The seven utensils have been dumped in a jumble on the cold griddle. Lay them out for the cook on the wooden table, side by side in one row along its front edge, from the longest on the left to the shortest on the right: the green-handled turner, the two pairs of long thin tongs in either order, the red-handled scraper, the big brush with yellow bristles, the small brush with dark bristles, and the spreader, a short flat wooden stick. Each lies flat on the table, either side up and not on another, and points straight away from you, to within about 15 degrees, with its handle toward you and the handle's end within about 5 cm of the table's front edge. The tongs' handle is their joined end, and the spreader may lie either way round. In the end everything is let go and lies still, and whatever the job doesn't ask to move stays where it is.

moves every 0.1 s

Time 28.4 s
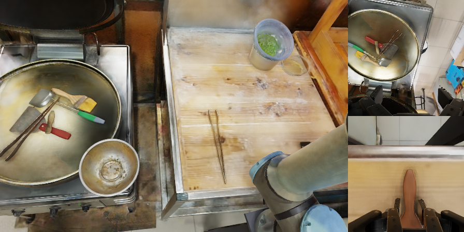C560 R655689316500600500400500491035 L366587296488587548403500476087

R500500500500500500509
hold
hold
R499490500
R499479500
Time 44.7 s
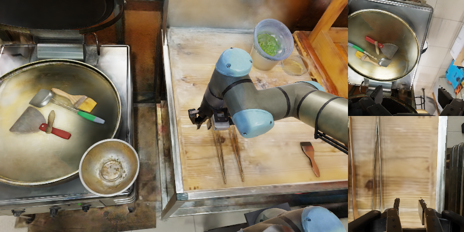C560 R541670336500600500401500490032 L366587296488587548403500476087

R423500507
R423500507
R422500508499499500500
R422499508
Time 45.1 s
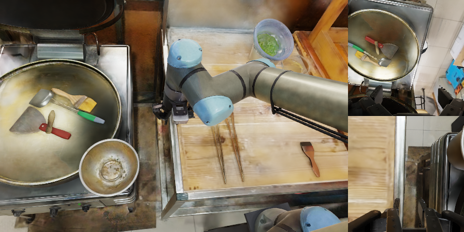C560 R513670339500600499401500488032 L366587296488587548403500476087

R422500508499498500500
R423500507
R423500507499499500500
R423499507499499500500
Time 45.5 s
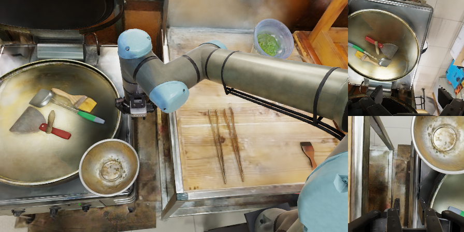C560 R485670342500600498401500486032 L366587296488587548403500476087

R422500507
R422500507499499500500
R422500507499499500500
R423500507498499499500
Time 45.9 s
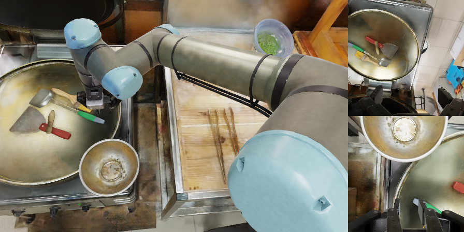C560 R457670345500600496401500485032 L366587296488587548403500476087

R423501507499498499505
R423502507499499500505
R423508508499499500505
R424513508
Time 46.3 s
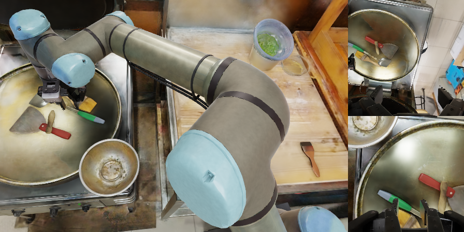C560 R432670348500600495401500484037 L366587296488587548403500476087

R429526508499499500500
R434536508
R451547507
R464550506500499500500
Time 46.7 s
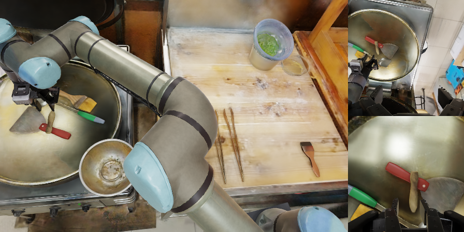C560 R408682351500600495401499483037 L366587296488587548403500476087

R482543503
R489532502
R497516500
R498507500
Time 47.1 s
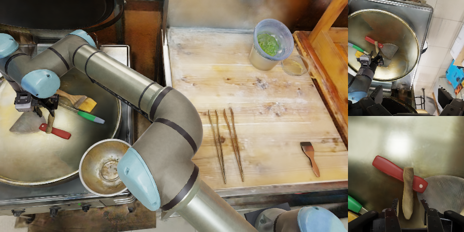C560 R404695352501600494402500482037 L366587296488587548403500476087

hold
hold
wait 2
R499503507501500500500
R499506514502501500500
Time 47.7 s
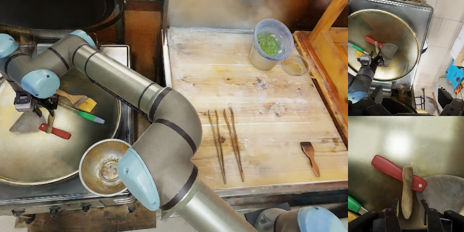C560 R403695353500600495402499482037 L366587296488587548403500476087

R499511516502501500494
R500514512502501500494
R500516506501500500495
R501517503
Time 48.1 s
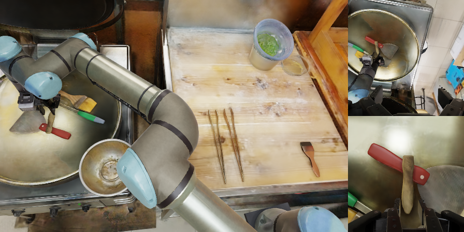C560 R402700357500600497402500483031 L366587296488587548403500476087

R502516501
R501513500
R501509501
R501509500
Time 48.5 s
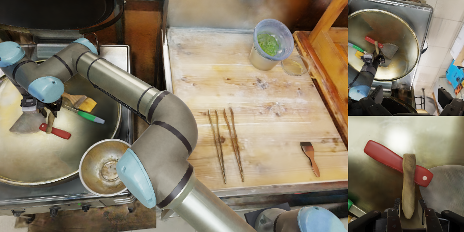C560 R403704357500600497402500482031 L366587296488587548403500476087

R501506500
R500503501
hold
hold
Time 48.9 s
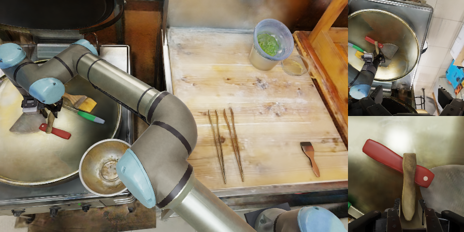C560 R403705357500600497402500482031 L366587296488587548403500476087

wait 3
R501501500
R501502500
R501502500
R499499501
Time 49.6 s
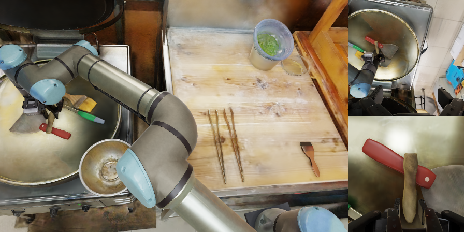C560 R403706356501600497402500483031 L366587296488587548403500476087

R499500501
hold
R500502501
R500502500
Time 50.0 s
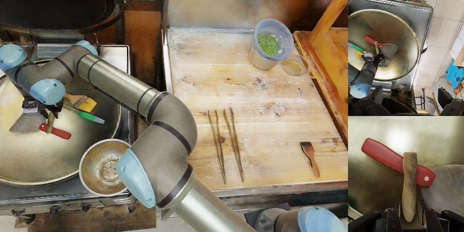C560 R403706357500600497402500483031 L366587296488587548403500476087

R500503500
R500503500
R500502500
R500503500
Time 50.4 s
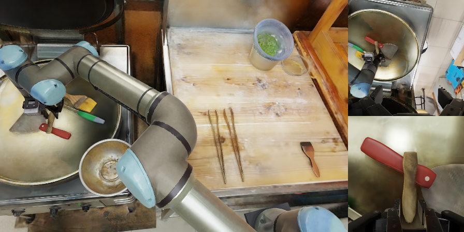C560 R403707357500600497402500483031 L366587296488587548403500476087

R500503500
R500503500
R500502500
R500503500
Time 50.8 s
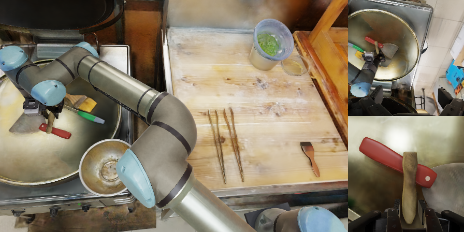C560 R403708357500600497402500483031 L366587296488587548403500476087

R500500500
hold
R501499499
hold
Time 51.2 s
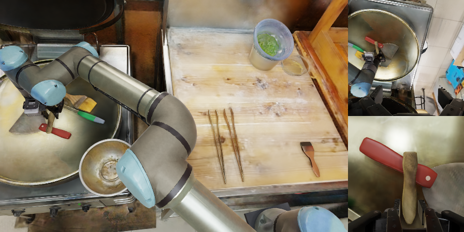C560 R403708357500600497402500483031 L366587296488587548403500476087

hold
R500498500
R500498500500500500469
R500498500500500500469
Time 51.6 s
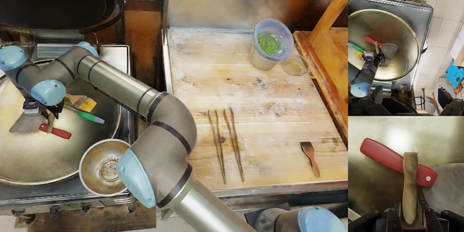C560 R403708357500600497402500483027 L366587296488587548403500476087

R500499500500500500470
R500499500500500500477
R500499500500500500478
R500499500500500500478
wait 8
R500490500
R500481500
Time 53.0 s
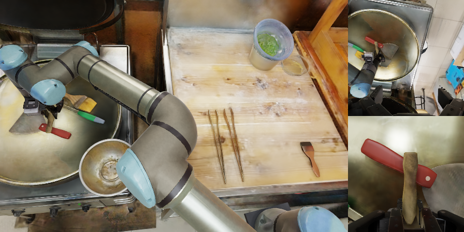C560 R403706357500600497402500483023 L366587296488587548403500476087

R501464499
R503455499
R508442496
R513437494
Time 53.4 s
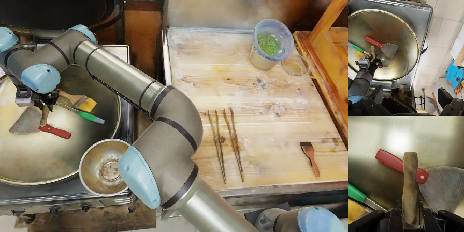C560 R405688356500600497402500483023 L366587296488587548403500476087

R534442491
R551452490501500500490
R570470489
R574480490502501500490
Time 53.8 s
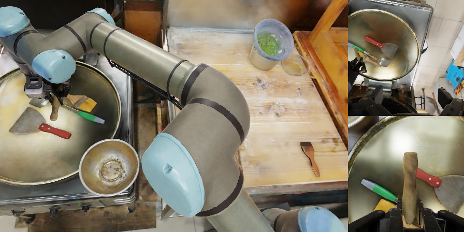C560 R423672352500600498401500483023 L366587296488587548403500476087

R579493490
R579496490502501500490
R579500491
R579500491502501501490
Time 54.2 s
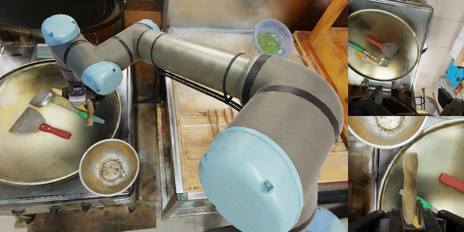C560 R452670349500600500401500484023 L366587296488587548403500476087

R579501491
R579501490
R579502490501501500490
R579501490
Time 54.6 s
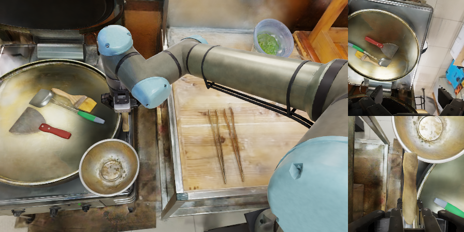C560 R481670346499600502401499485023 L366587296488587548403500476087

R580501490502501500490
R580501491
R579502491502501500490
R579502491
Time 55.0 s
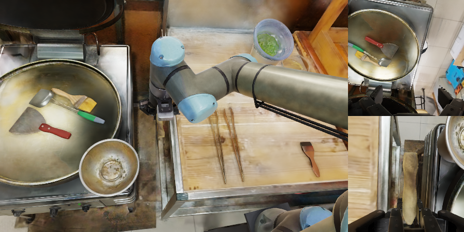C560 R510670342499600504401499486023 L366587296488587548403500476087

R579501490502501500490
R579501490
R579501490502501500490
R579502490
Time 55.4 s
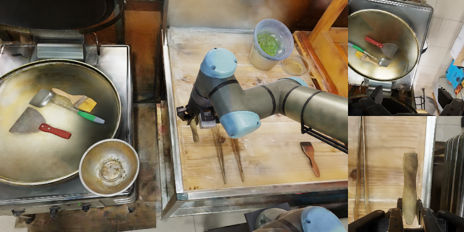C560 R539670339499600506401500487023 L366587296488587548403500476087

R579502490
R579502490501501500490
R579502489
R578502489502501500490
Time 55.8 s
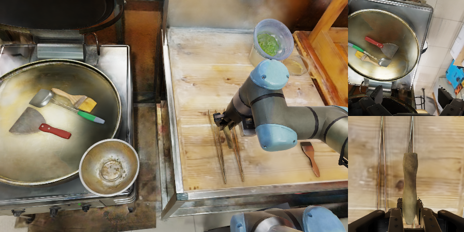C560 R567670336499600508401500488023 L366587296488587548403500476087

R578501489
R578501490502501501490
R578502490
R578502490
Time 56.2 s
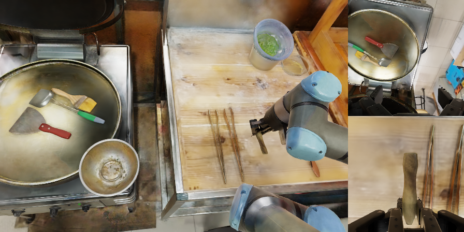C560 R596670333499599510401500489023 L366587296488587548403500476087

R578502489501500500490
R578502489
R578502489502501501490
R577502490
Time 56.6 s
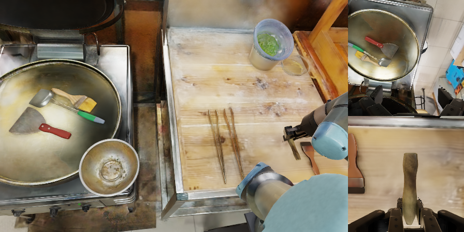C560 R625670329499599512401500490023 L366587296488587548403500476087

R578502491502501501490
R578504491
R577510491501501500490
R575516491501501500490
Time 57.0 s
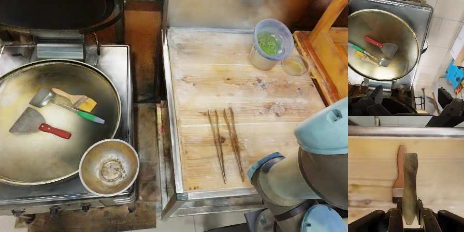C560 R653672325499599514400500491023 L366587296488587548403500476087

R560527493
R546533495
R522533498
R510528498
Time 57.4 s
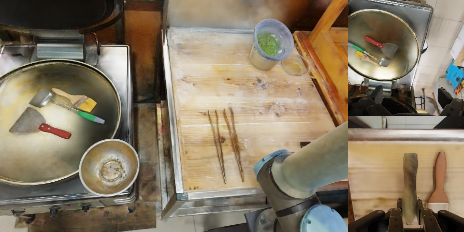C560 R669683324499599514400500492023 L366587296488587548403500476087

R500516499
R499508499
R499502500
R498502500
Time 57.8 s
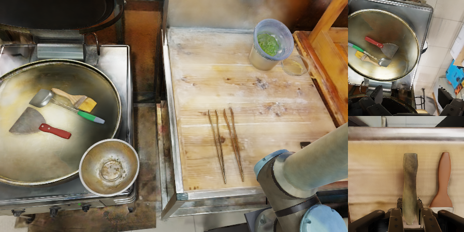C560 R669685324499599514400500491023 L366587296488587548403500476087

R499502500
hold
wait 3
R502505499
R505510498501500500490
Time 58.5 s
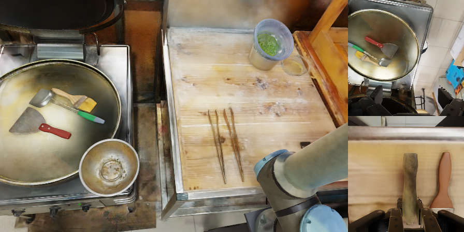C560 R669687323499599514400500491023 L366587296488587548403500476087

R504512498
R502511499
R499506500
R499503499
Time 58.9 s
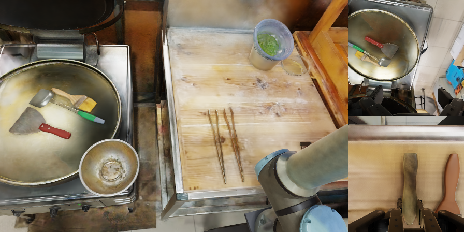C560 R670690323499599515400500491023 L366587296488587548403500476087

hold
hold
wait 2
R500500500500500500514
R500500500500500500512
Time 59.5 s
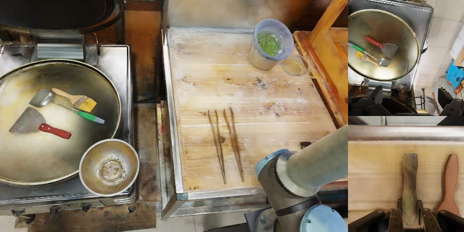C560 R670690323499599515400500491023 L366587296488587548403500476087

R500500500500500500512
R500500500500500500505
hold
hold
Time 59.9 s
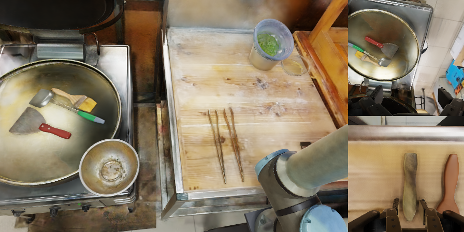C560 R670690323499599515400500491034 L366587296488587548403500476087

hold
R499489500
R499479500
R487462502500499500500
R474455503500497500500
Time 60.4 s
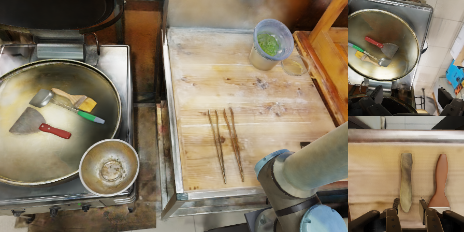C560 R667681323498599515400499491034 L366587296488587548403500476087

R450458505499494499500
R437468505499492499500
R424483506499490499500
R423489506499490500500
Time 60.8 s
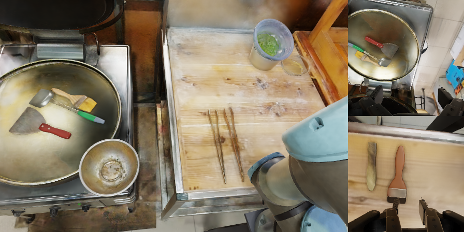C560 R644671325497599514402500480034 L366587296488587548403500476087

R421496506498490500500
R421498505498490500500
R421500505499490499500
R421500505499490499500
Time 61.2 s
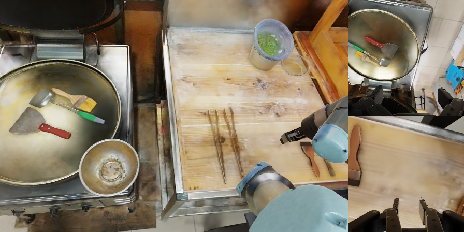C560 R619670327496599512405500470034 L366587296488587548403500476087

R421500506499490500500
R421500506499490500500
R422500507499490499500
R422499506499490499500
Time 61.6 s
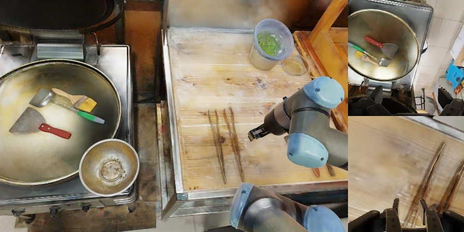C560 R586670329495599510410500456034 L366587296488587548403500476087

R421499507499490499500
R421499506499490500500
R421500507499490499505
R421500506499490499505
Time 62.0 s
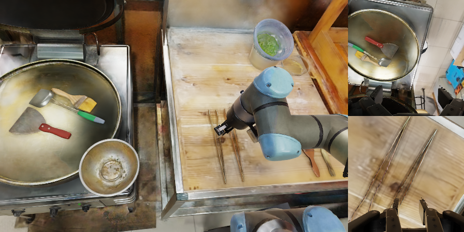C560 R561670331495600508416500447034 L366587296488587548403500476087

R421500507499490499505
R421499506499490499500
R421499507499490499500
R420499506499490499500
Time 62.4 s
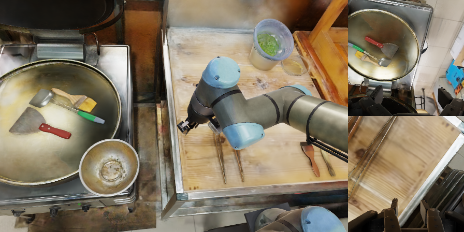C560 R529670333495600505424500435039 L366587296488587548403500476087

R421500507499490499500
R421501506499490499500
R421501506499491499500
R421500505499491499500
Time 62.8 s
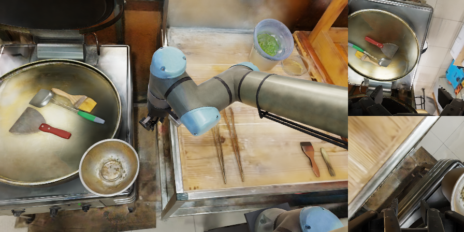C560 R500670336496600504433500426039 L366587296488587548403500476087

R420500506499490499500
R421500506500490499500
R421501506500490499500
R421501505500490499500
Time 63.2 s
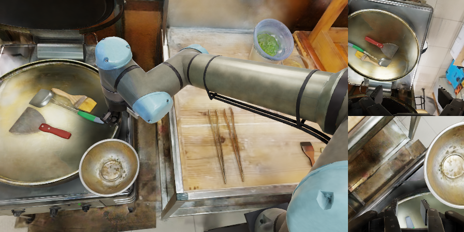C560 R475669338496600503441500419039 L366587296488587548403500476087

R420501506499490498500
R420501505499490498500
R421501506499490499500
R421502505499490499500
